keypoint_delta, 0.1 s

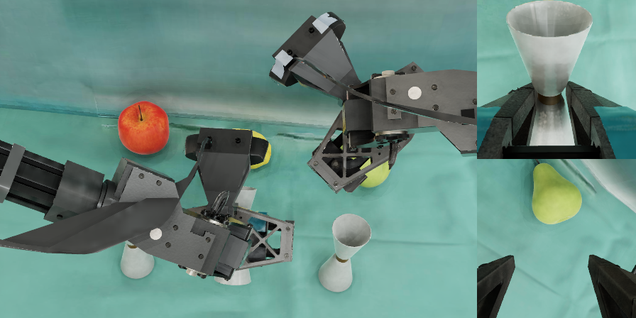R 152 530 461, 11 82 55, 72 -45 53, 56. L -3 638 397, 14 81 57, 99 -7 -14, 20. Camera 715, 0 78 63, 100 0 0

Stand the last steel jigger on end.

R477525579527519431516526462 L489514477500456546541453545
